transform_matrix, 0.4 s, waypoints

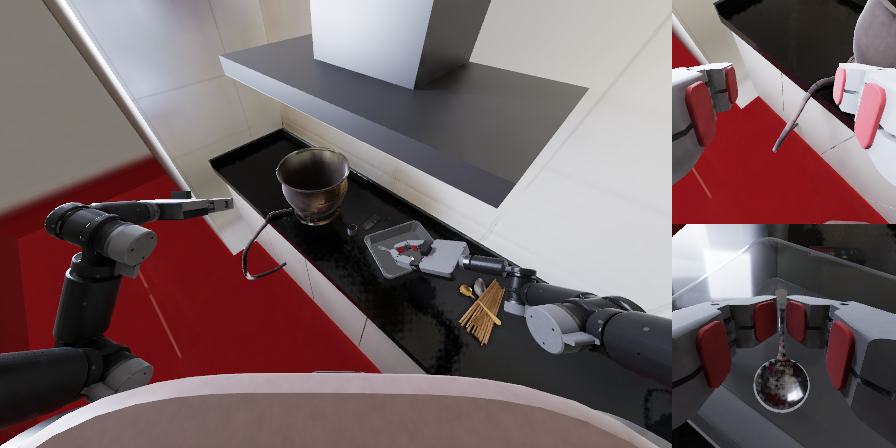R 594 -227 33, 52 64 -57, 78 -63 1, 11. L 620 425 283, 75 3 -66, 0 -100 -4, 104. Base. Camera 79 -1 826, 64 1 -77, 1 -100 -1
right matrix: 0.348 0.777 0.524 0.594 0.446 -0.629 0.637 -0.227 0.825 0.012 -0.566 0.033; gripper: 0.011
left matrix: 0.659 -0.001 0.752 0.620 -0.031 -0.999 0.025 0.425 0.751 -0.040 -0.659 0.283; gripper: 0.104
base: 0.000 0.000 0.000

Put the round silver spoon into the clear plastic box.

right matrix: 0.352 0.777 0.522 0.594 0.444 -0.630 0.637 -0.226 0.824 0.008 -0.567 0.033; gripper: 0.029
left matrix: 0.658 -0.001 0.753 0.620 -0.031 -0.999 0.025 0.425 0.752 -0.040 -0.658 0.286; gripper: 0.105
